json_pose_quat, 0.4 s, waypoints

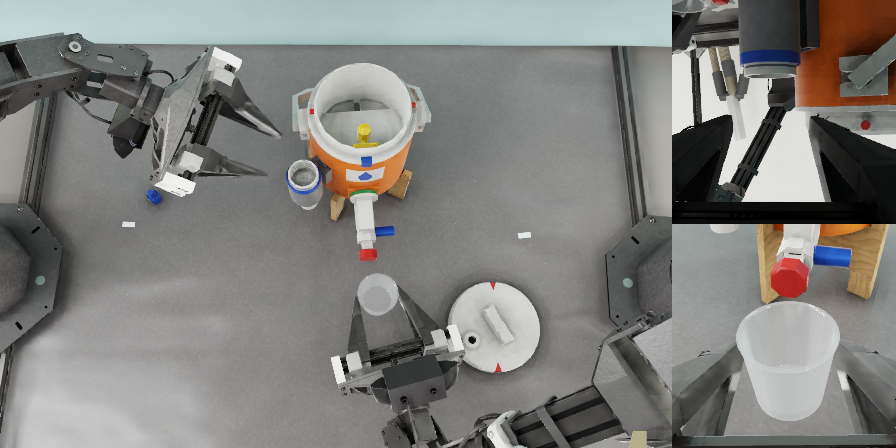R -27 -62 74, 94 27 -20, 28 -96 2, 47. L 110 74 206, -21 -84 -51, 96 -27 6, 41. Camera -145 -12 810, 28 1 -96, 2 -100 0
{"right": {"position": [-0.027, -0.062, 0.074], "rotation": [0.080, -0.767, -0.116, -0.626], "gripper": 0.047}, "left": {"position": [0.110, 0.074, 0.206], "rotation": [0.318, 0.702, 0.511, -0.380], "gripper": 0.041}}

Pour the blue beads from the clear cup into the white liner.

{"right": {"position": [-0.017, -0.060, 0.054], "rotation": [0.082, -0.758, -0.114, -0.636], "gripper": 0.044}}
